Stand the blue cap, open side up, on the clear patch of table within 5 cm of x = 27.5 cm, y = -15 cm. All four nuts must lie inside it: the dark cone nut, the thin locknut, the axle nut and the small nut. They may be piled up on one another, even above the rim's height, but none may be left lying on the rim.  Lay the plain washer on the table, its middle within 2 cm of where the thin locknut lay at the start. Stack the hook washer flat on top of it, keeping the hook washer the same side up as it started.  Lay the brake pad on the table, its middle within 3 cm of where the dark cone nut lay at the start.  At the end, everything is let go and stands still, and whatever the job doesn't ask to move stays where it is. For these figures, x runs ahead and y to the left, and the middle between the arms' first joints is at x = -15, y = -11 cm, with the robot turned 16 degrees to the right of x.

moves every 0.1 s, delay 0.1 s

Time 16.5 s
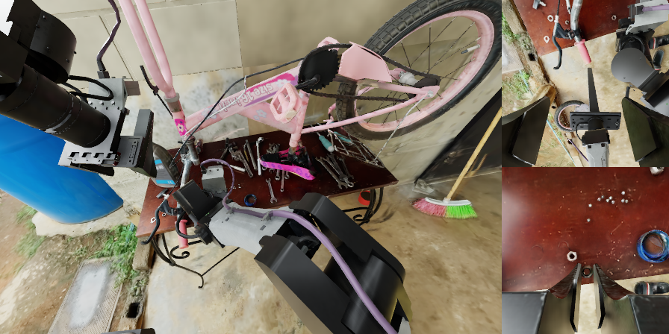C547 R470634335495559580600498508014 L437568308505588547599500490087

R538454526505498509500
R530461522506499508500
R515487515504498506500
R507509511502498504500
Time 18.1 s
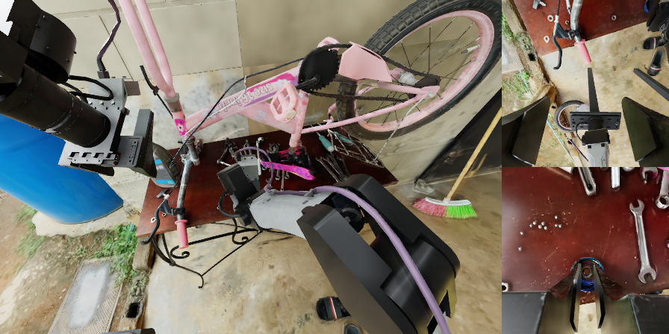C547 R489636344497559581600499504014 L437568308505588547599500490087

R497494502
R498495502
R497495502
R497495502
R498495501
R498495502
R498495502
R498495501
R498495501
R499496501
R499496501
R499497500
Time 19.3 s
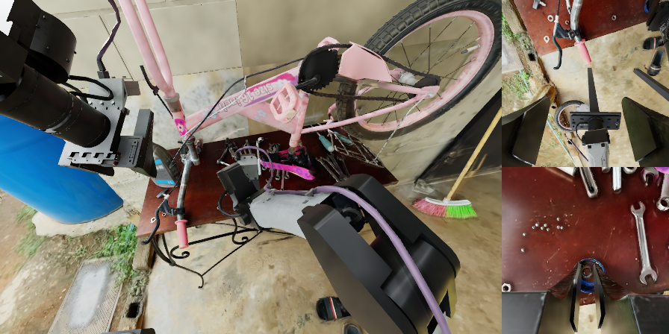C547 R488635344497559581600500504014 L437568308505588547599500490087

R500498500
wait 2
R500498500500500500517
R500498500500500500517
R500498500500500500512
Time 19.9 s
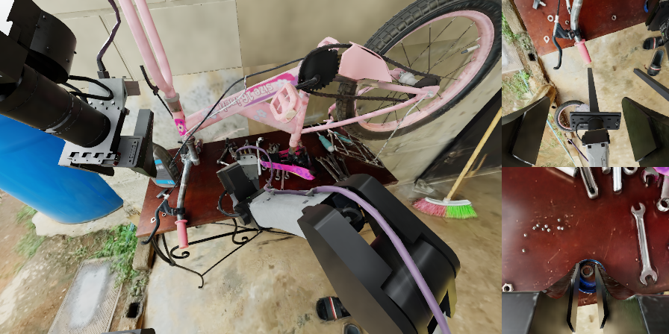C547 R488635344497558581600500504024 L437568308505588547599500490087

hold
hold
hold
R501476499
R502454498500501501500
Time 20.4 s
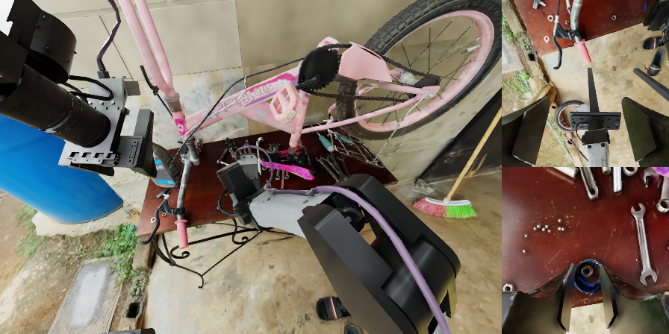C547 R488634345496558581600500504030 L437568308505588547599500490087

R492456494500502502500
R483471489499504502500
R471512480494504499500
R463546470490504494500
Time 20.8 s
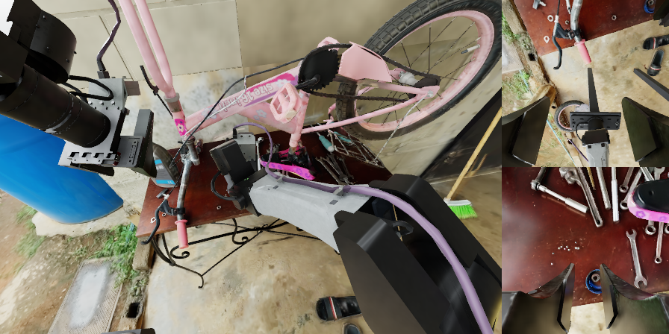C547 R484615347493552585600508503030 L437568308505588547599500490087

R454556468490503492500
R453560469490503491500
R462555475492503492500
R469547481495503494500
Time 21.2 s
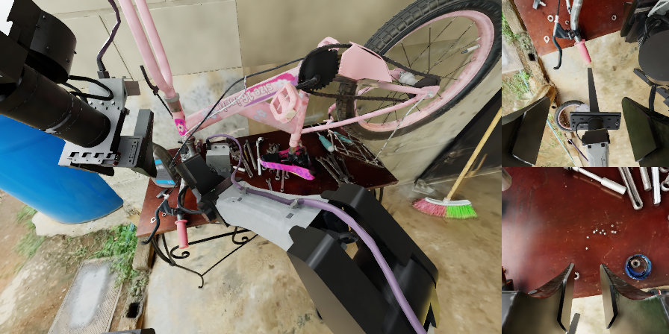C547 R466621340491555583600508506030 L437568308505588547599500490087

R489551488496503493500
R504560493497503491500
R510556494496503490500
R510550494497503491500
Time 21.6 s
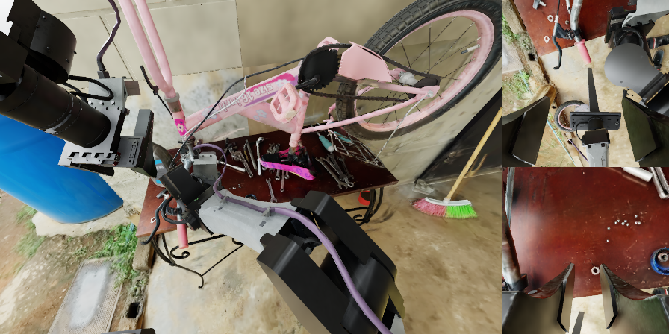C547 R460625338490556583599508506030 L437568308505588547599500490087

R510543494497503492500
R510539494497503493500
R510540493497503492500
R510540493497502492500
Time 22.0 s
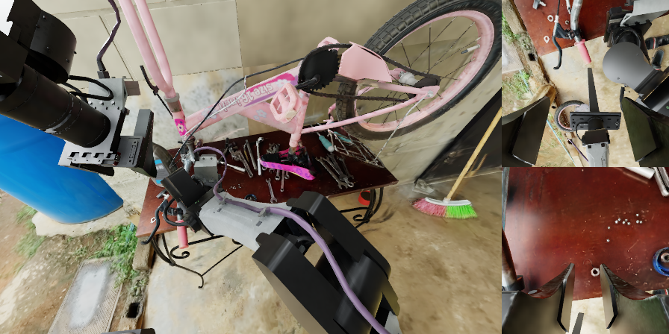C547 R460627338491555583600507506030 L437568308505588547599500490087

R509537492496502493500
R506526493497501495500
R501509496
R498498498
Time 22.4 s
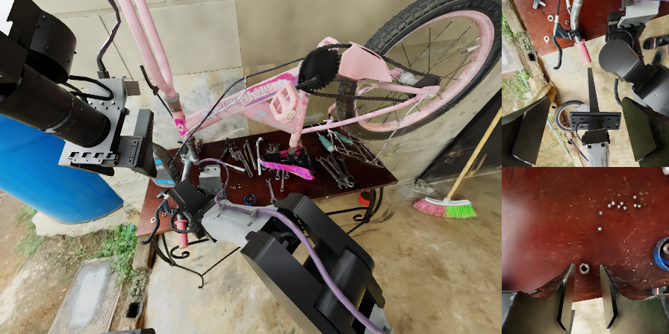C547 R463638336497559581600500504030 L437568308505588547599500490087

R497496499
R497497499
R498497500
R499497501
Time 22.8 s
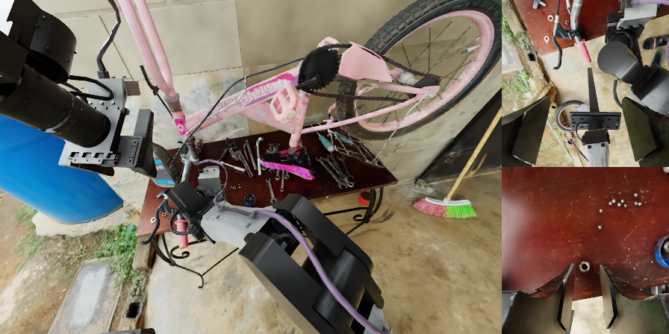C547 R463638336497558581600500504030 L437568308505588547599500490087

R499497501
R499497501
R499497501
R499497501
R499497501
R499497501
R499497501
R499497501
R499497501
R499497501
R499497501
R498499500
R496501500
R496503501
R496505501
R496507501
R496509501
R496512501
R497514500
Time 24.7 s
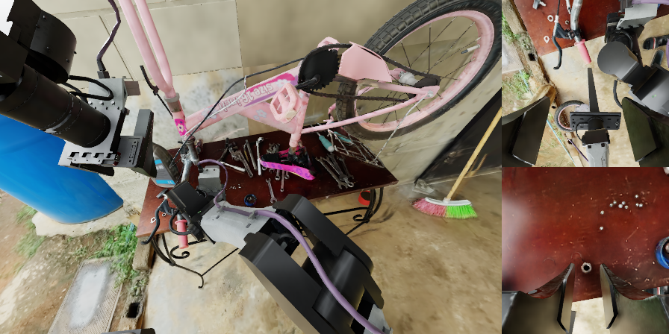C547 R462637336496558582600501503030 L437568308505588547599500490087

R498517499
R499519499
R499519498
R500518498498499497500
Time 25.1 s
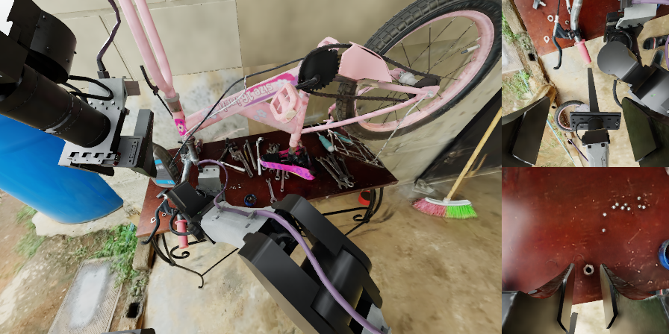C547 R461638337496557582600502503030 L437568308505588547599500490087

R500517498498499497500
R500516497498499497500
R500515497498499497500
R500515497498499497500
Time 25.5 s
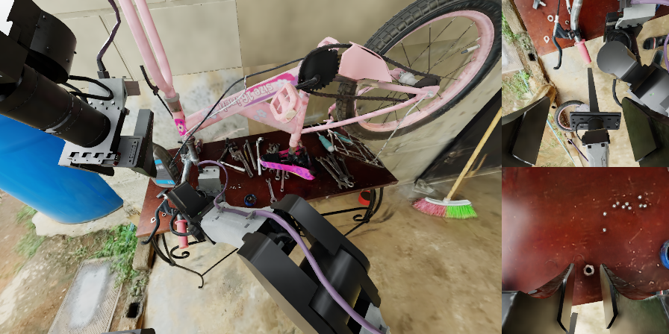C547 R461638337496557582600502503030 L437568308505588547599500490087

R500513498
R500500500500500500500
R500500500
hold
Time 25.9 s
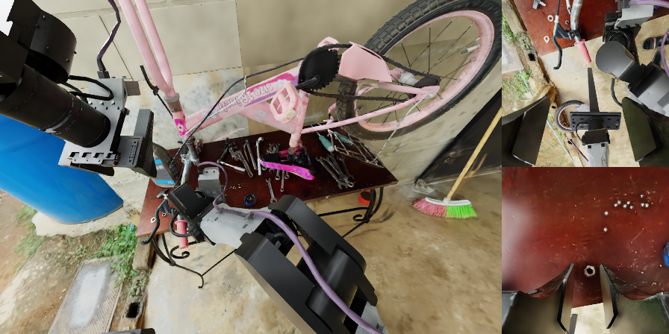C547 R461639337496556582600502503030 L437568308505588547599500490087

hold
R501500499500500500479
R500500499500500500479
R501500499500500500487
R501500500
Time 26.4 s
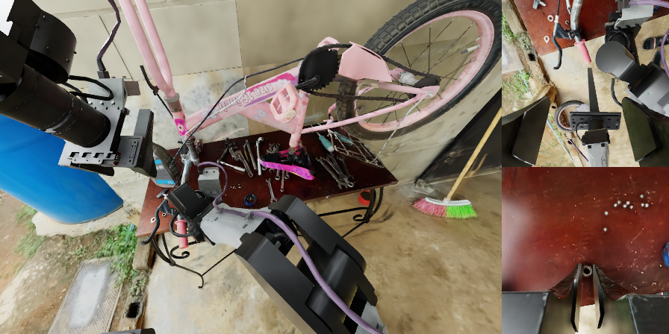C547 R461639337496556582600502503013 L437568308505588547599500490087

R500500499
hold
R500500500500500500505
R500500500
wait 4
R500475500
R499450500501499501500
R507451497499496501500
R514452496498494502500
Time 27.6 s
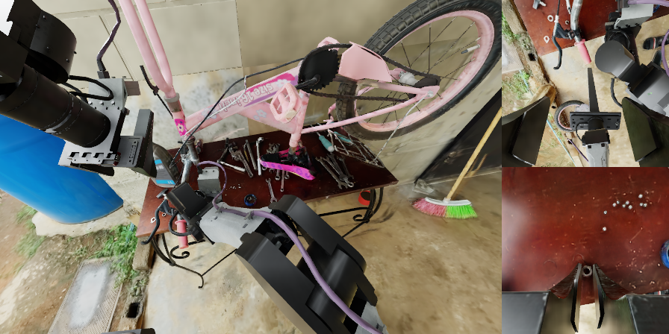C547 R461638337497558582600501503013 L437568308505588547599500490087

R528450503501494504500
R541454511504495505500
R554463517504498504500
R556464519505499504500
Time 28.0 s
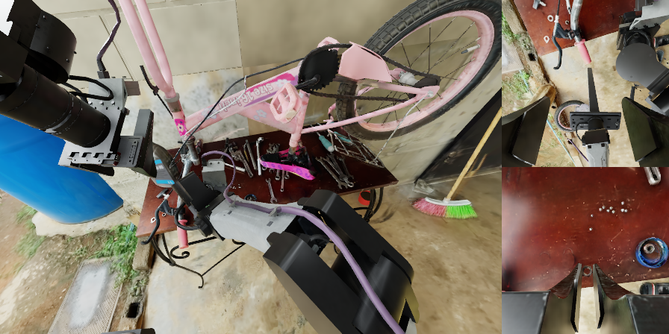C547 R469630336492559580600502508013 L437568308505588547599500490087

R546466516506499504500
R536467514506498505500
R522488511504498504500
R515510508502499502500
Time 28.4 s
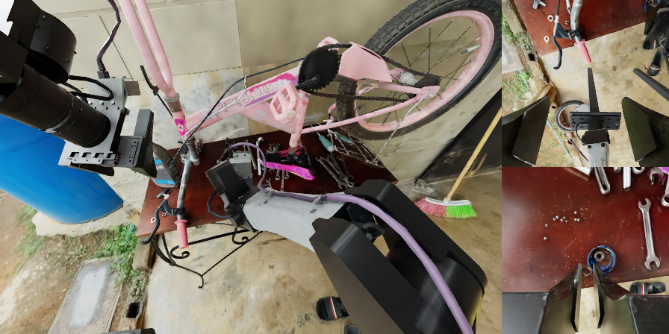C547 R485628340494559580600502506013 L437568308505588547599500490087

R512516505501500500500
R512517504501502498500
R510512504
R510506505
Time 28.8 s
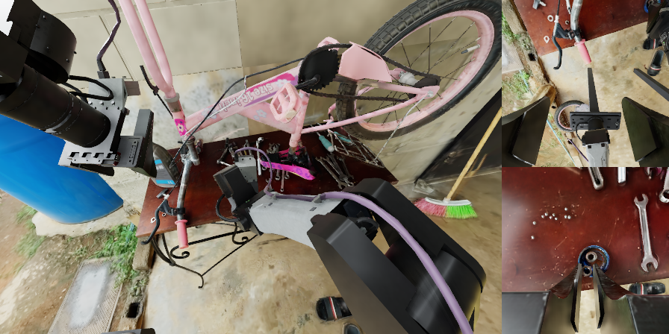C547 R487633340494559580600501506013 L437568308505588547599500490087

R509499506502502500500
R509497506503502500500
R509498505502502499500
R510498505
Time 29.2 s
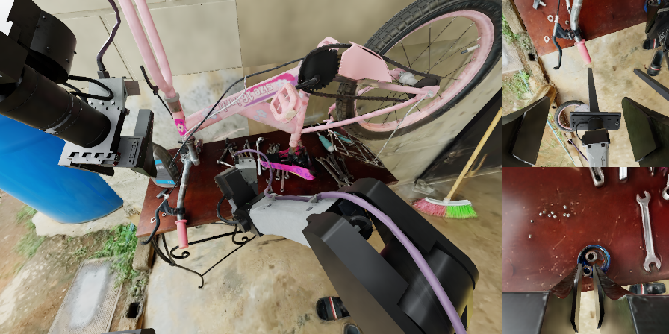C547 R487635340494559580600501506013 L437568308505588547599500490087

R509497505
R507498504
R504498502
R501498500
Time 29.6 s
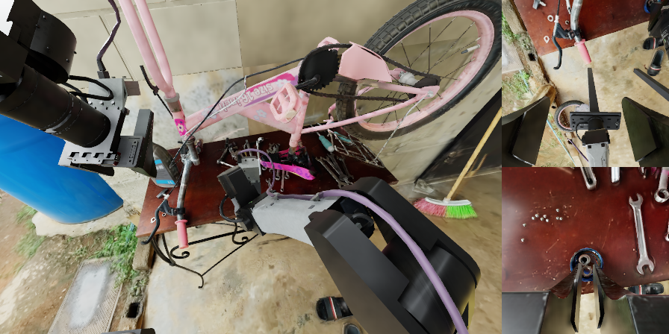C547 R489635341496559581600500505013 L437568308505588547599500490087

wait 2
R499498500
R499498500
R499498500
R499498500
R499498500
R499498500
R499498500
R499498500
R499498500
R499498500
R499498500
hold
R499498500
R499498500500500501514 L490508505498491502460
R499498500500500501514 L479517510496481504460
